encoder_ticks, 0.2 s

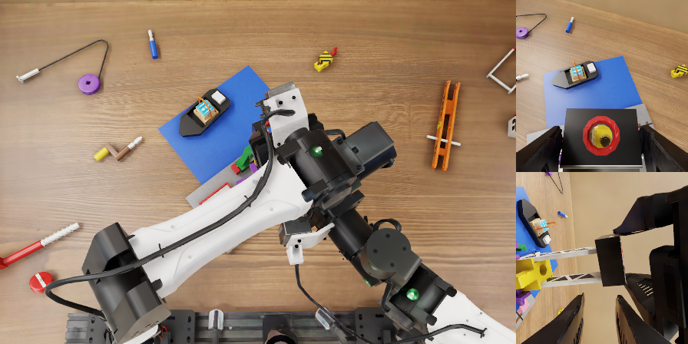R joints 47 43 12 26 12 -76, 234 -47 228, 82 57 -9, 20 -12 97, 24. L joints -59 106 99 -74 -52 -78, 307 1 252, 71 32 -62, 40 -92 -1, 54. Camera 29 21 890, 31 1 -95, -1 -100 -1
2586,2542,2180,2348,2185,1180,24,1377,3253,3176,1204,1462,1166,54

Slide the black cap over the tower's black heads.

2586,2542,2180,2348,2185,1180,23,1381,3240,3165,1208,1475,1158,13
